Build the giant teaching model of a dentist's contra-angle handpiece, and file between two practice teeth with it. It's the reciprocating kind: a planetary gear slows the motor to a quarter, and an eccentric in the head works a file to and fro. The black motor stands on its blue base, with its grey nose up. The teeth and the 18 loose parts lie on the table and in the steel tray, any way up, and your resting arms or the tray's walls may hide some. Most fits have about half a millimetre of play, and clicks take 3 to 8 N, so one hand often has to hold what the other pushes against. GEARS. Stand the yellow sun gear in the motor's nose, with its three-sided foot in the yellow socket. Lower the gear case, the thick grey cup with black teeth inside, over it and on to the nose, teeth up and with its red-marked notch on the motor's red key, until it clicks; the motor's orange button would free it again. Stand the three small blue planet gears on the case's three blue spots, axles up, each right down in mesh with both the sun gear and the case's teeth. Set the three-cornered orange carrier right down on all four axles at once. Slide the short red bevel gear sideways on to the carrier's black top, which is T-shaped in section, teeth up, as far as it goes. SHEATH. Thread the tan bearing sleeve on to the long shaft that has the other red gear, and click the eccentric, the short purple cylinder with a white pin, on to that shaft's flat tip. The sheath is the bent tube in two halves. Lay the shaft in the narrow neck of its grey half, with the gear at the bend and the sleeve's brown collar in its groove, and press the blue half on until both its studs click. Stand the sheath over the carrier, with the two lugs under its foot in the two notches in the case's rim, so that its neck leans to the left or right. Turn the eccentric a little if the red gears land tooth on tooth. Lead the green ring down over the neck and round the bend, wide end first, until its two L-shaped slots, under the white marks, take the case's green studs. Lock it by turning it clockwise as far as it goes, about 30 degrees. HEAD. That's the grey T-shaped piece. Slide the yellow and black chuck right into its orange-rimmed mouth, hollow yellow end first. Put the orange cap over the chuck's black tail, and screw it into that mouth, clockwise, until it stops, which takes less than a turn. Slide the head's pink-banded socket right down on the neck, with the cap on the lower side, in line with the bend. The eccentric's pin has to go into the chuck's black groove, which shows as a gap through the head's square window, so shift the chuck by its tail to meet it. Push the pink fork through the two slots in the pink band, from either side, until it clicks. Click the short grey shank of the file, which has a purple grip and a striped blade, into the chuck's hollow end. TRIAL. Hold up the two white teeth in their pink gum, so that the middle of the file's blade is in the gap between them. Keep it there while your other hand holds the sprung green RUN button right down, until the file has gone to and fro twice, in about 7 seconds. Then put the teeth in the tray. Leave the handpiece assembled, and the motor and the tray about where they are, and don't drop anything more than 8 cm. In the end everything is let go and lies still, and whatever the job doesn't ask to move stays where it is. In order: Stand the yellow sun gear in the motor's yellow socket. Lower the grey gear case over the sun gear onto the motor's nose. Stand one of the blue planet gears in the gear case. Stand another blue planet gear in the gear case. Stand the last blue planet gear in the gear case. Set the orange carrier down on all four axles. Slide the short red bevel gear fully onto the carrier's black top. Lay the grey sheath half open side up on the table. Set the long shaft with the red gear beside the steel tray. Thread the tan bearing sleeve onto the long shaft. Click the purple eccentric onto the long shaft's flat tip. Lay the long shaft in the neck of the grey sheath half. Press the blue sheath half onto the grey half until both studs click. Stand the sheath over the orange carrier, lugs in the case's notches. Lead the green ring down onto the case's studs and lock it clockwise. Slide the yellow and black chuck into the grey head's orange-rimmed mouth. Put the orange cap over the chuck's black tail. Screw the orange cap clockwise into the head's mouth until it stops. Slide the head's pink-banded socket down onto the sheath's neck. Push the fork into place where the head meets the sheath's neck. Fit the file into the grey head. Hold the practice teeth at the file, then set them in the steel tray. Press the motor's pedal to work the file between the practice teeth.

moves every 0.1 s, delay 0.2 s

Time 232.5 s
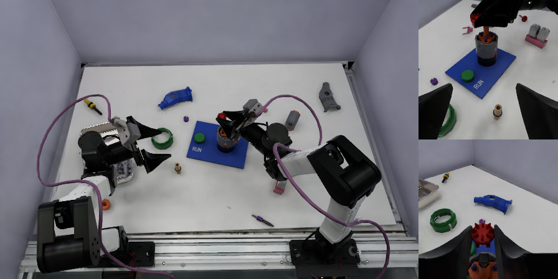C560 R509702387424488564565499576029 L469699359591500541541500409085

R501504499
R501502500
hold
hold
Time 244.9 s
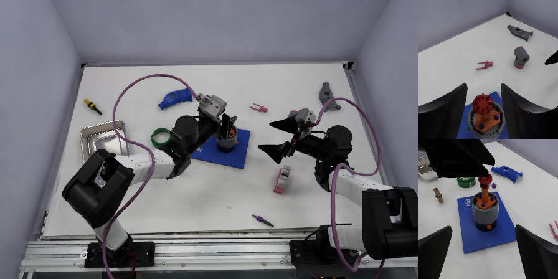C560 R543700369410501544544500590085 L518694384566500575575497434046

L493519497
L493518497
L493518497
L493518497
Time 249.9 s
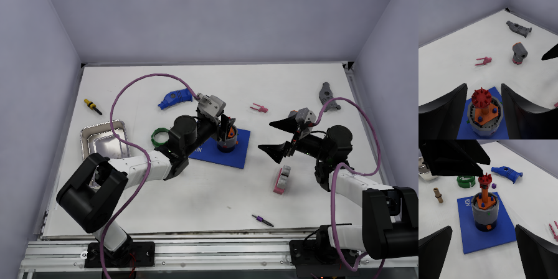C560 R543700369410501544544500590085 L517693382567503574574496433046

L500494500
L500497500
hold
hold
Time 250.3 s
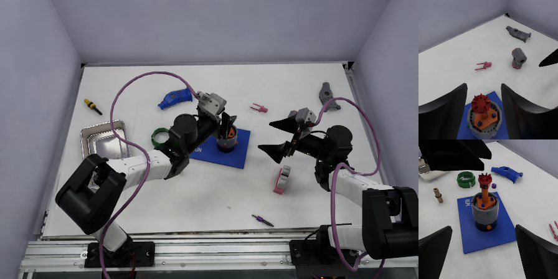C560 R543700369410501544544500590085 L517690383566501575575496434046

hold
L499503501
L497505503500500498500
L496507504
L496506504
L495508504
L496510503
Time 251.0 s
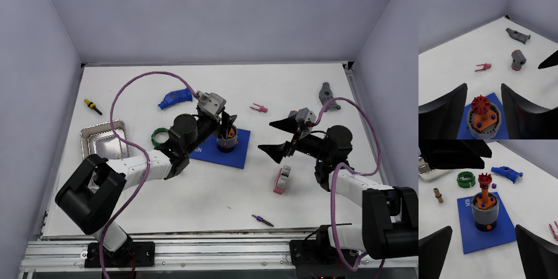C560 R543700369410501544544500590085 L517689383566500575575495434046

L496511503
L496512503
L496512502
L497512502
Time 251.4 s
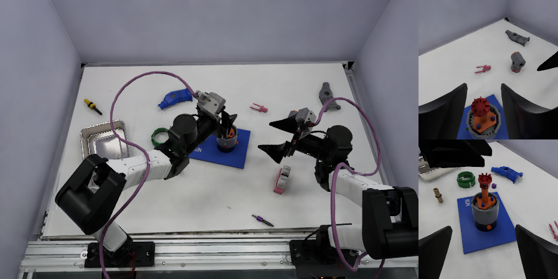C560 R543700369410501544544500590085 L517689383566498575575495434046

L498514500
L500511499
L500506499
hold
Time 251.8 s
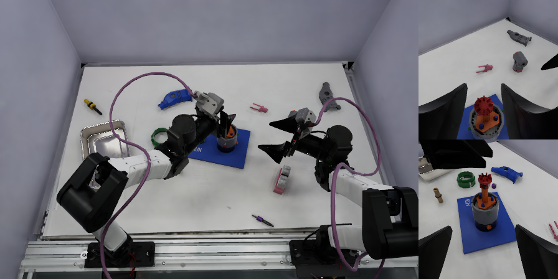C560 R543700369410501544544500590085 L516691383566499575575495434046

hold
hold
L500508500
L500515500
L500518500
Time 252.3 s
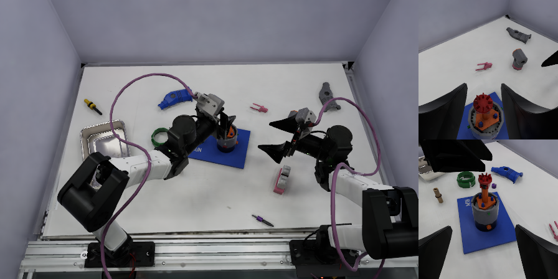C560 R543700369410501544544500590085 L517692383566499575575495434046

L500517500
L500510501
L500504501
L500504501
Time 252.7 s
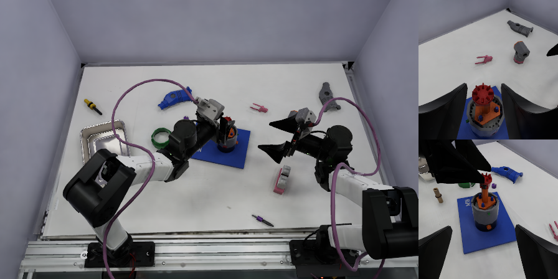C560 R543700369410501544544500590085 L516698383566502575575495434046

L500503501
L500504501
L500505501
L500506500
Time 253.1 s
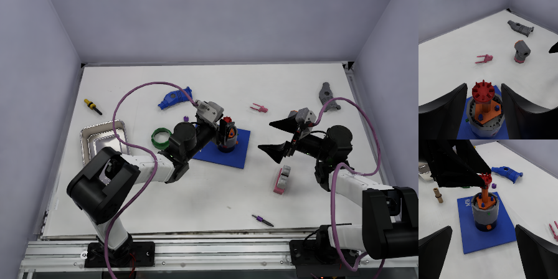C560 R543700369410501544544500590085 L516700383566500575575495434046

L501505500
L501502500
hold
hold
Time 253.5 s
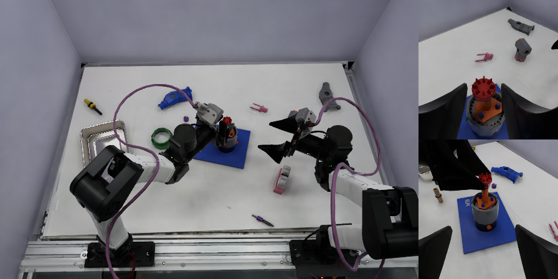C560 R543700369410501544544500590085 L516702383566500575575495434046

hold
L503500498
L505500496
L505500496
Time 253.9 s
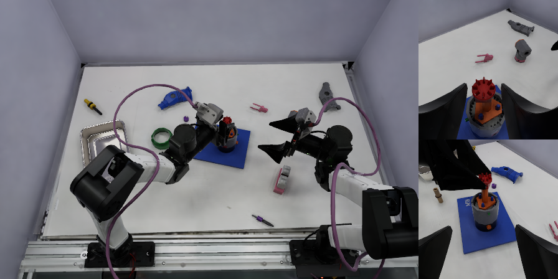C560 R543700369410501544544500590085 L516702383566499575575495434046

L506500495
L508500493
L508500493
L506500495
L503500497
L500500500
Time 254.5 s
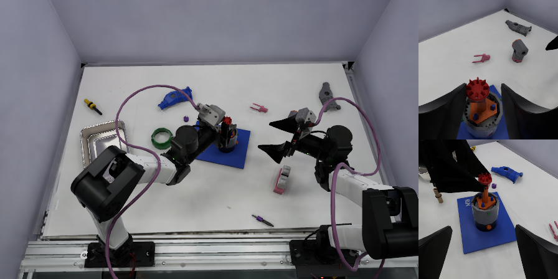C560 R543699369410501544544500590085 L518702382567499574574495433046

L498500502
L496500504
L494501506
L494500506
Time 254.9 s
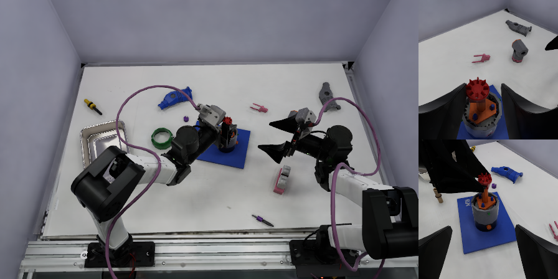C560 R543699369410501544544500590085 L518702382566499575575495434046

L496501504
L498500502
hold
hold
L500489500
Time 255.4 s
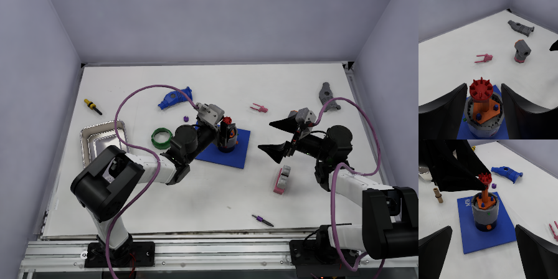C560 R543699369410501544544500590085 L517702383566499575575495434046

L501478499
L501466499
L501453500
L501455502
L501468502
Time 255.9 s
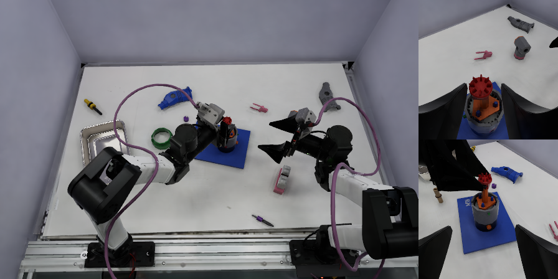C560 R543699369410501544544500590085 L517700382566502575575495434046

L500486501
L500493501
L500489501
L501487502
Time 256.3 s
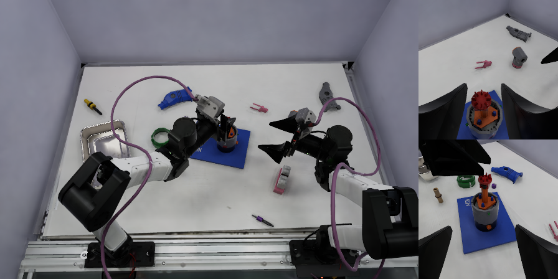C560 R543699369410501544544500590085 L517693382566500575575495434046

L501486502
L500485501
L500489500
L499495500
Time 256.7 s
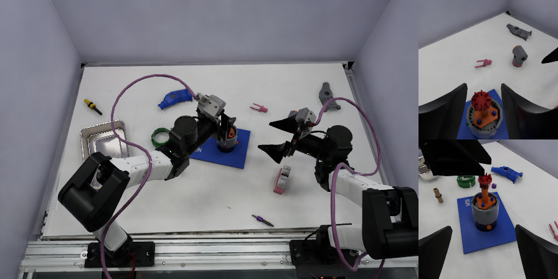C560 R543699369410501544544500590085 L517693383566501575575495434046

hold
L500502501
L500502501
L500502500
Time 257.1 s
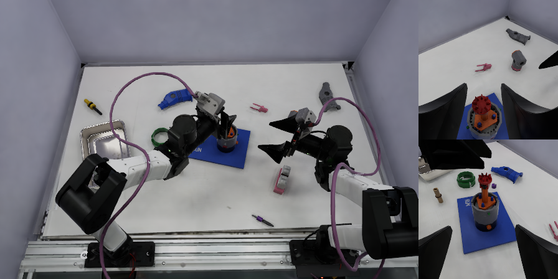C560 R543699369410501544544500590085 L517690383566499575575495434046

L500502500
L500502500
L500502500
L500502500
L501502500
L501502500
L499504501
L498506502
L497507503
L498507503
L499507502
L499507501
L499506501
L499506501
L499506500
L500506499
L500505498
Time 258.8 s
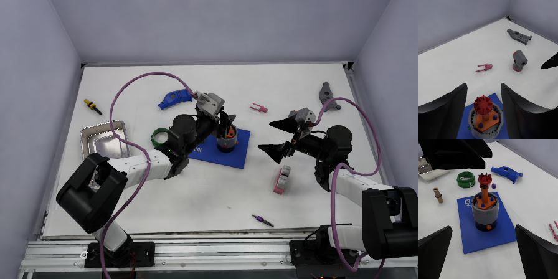C560 R543699369410501544544500590085 L517690383566499576575495435046

L500505498
L499505498
L499504499
L499502500
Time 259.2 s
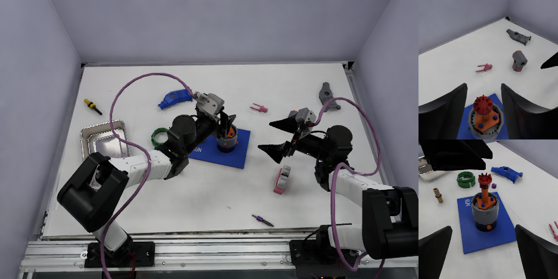C560 R543699369410501544544500590085 L517691383566499575575495434046

L500501500
hold
L500509500
L500515500
L500518500
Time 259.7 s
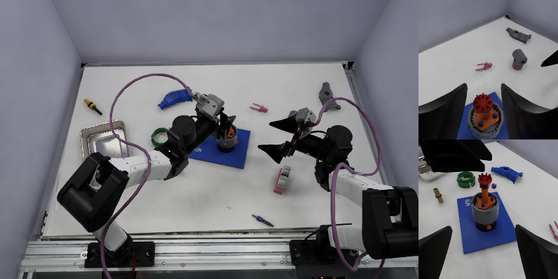C560 R543699369410501544544500590085 L517692383566499575575495434046

L500515501
L500508501
L500503501503500498500
L500503501
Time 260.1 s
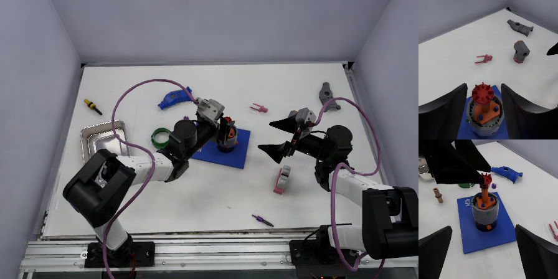C560 R543699369410501544544500590085 L516698383566502575575494434046

L501501501
L501501501
L500502501
L500504500
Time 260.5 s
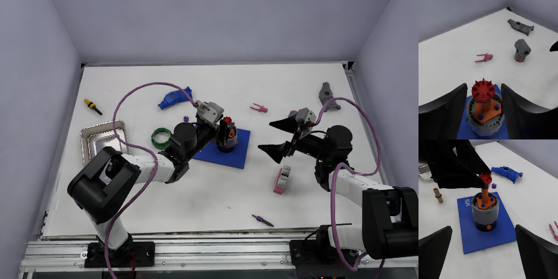C560 R543699369410501544544500590085 L516701383566501575575495434046

L500503500
hold
L500497501
L500497501
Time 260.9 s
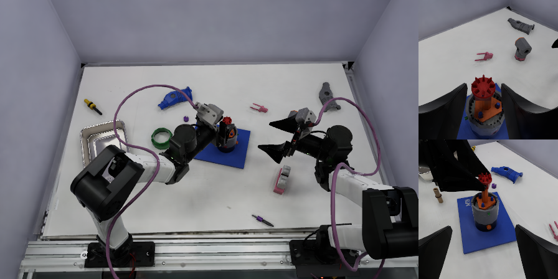C560 R543699369410501544544500590085 L516703383566500575575495434046

L500497501
hold
hold
L503499498
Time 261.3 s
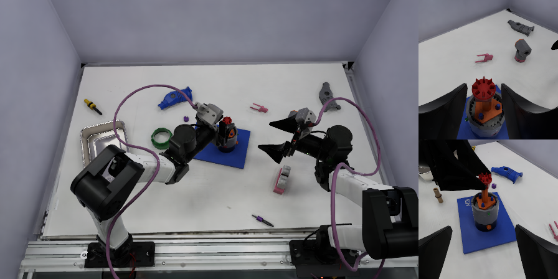C560 R543699369410501544544500590085 L516702383566499575575495434046

L505499496
L507499494
L506499495
L508499493
L508499493
L506499495
L504499496
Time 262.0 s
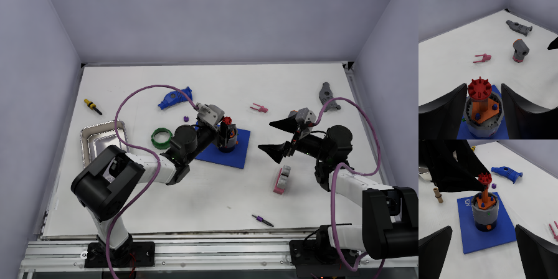C560 R543699369410501544544500590085 L518702382567499574574495433046

L500499500
L498500502
L496500503
L494500505
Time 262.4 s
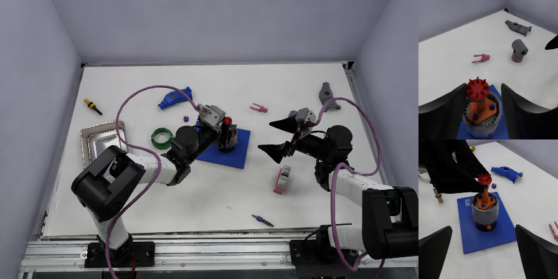C560 R543699369410501544544500590085 L518702382567499574574495433046

L496500504
L497500503
hold
hold
hold
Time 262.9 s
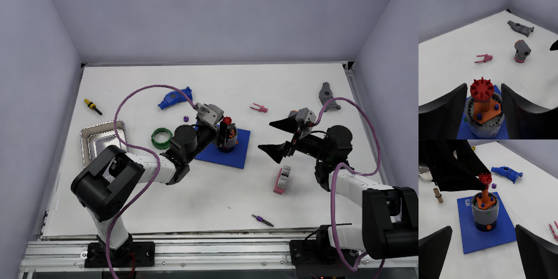C560 R543699369410501544544500590085 L517702383566499575575495434046

L501489499
L502477498
L502466498
L501453499
L502455501
L501469501
L501487500
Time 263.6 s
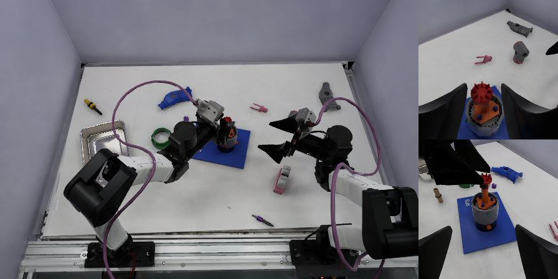C560 R543699369410501544544500590085 L517696382566500575575495434046

L501494500
L502491500
L502489500
L502488501
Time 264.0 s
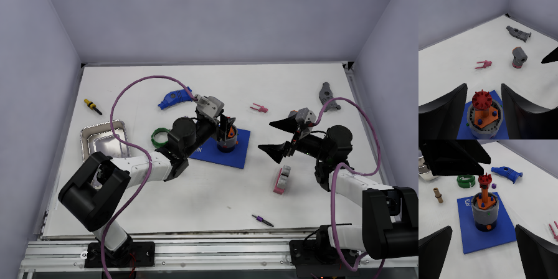C560 R543699369410501544544500590085 L517693382566500575575495434046

L501487500
L501489499
L501493499
L501498499
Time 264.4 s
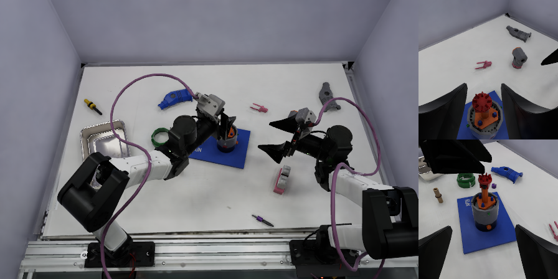C560 R543699369410501544544500590085 L517692383566500575575495434046

hold
L501502500
hold
hold
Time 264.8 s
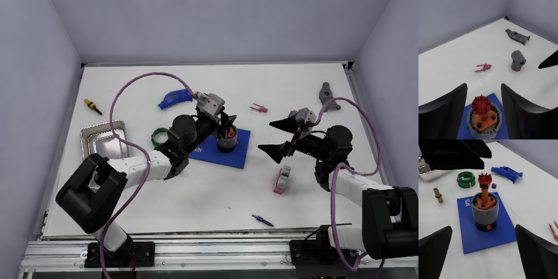C560 R543699369410501544544500590085 L517690383566499575575495434046

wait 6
L500510501500501502500
L499518502501501503500
L500527501502502504500
L499532501503502504500
L498528499502502504500
L497524498502502503500
L496518498
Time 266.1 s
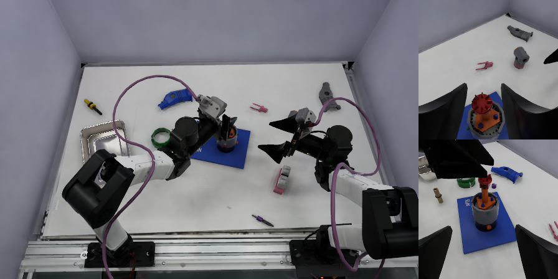C560 R543699369410501544544500590085 L518695384566500575575498434046

L498517496
L499520494
L500517493
L501513492
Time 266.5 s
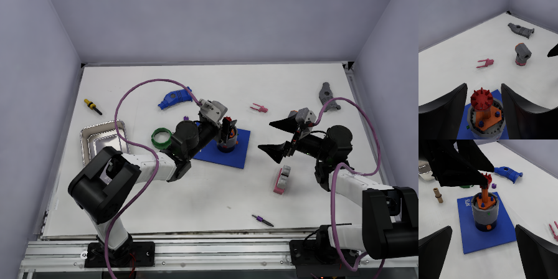C560 R543699369410501544544500590085 L518698384567499574574500433046

L501511492
L501512492
L501513492
L501513492
